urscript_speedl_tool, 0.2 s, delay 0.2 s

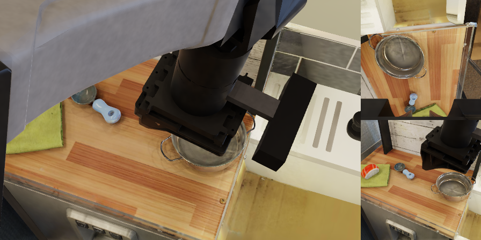R -33 487 296, -14 99 9, -43 2 -90, 28. Camera 596, 0 86 50, 100 0 0

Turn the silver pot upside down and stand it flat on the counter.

speedl(in_tool([-0.011, 0.008, 0.023, 0.06, 0.59, -0.35]), a=5)
rq_move(113)
